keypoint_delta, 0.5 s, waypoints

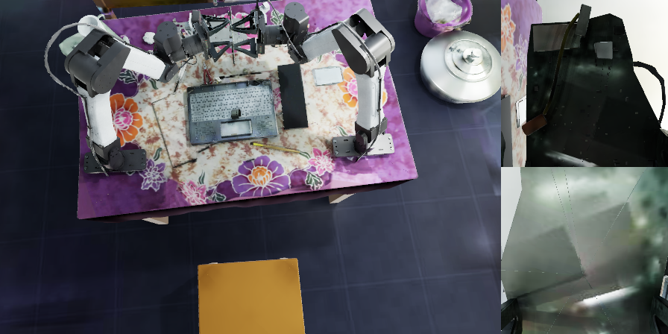R -46 805 636, -100 0 -5, 1 100 -2, 85. L -79 815 657, 92 1 40, 0 -100 2, 98. Camera 987, 0 96 26, 100 0 0

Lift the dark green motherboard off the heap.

R500502500499512501501492500 L492496495501499498502499497
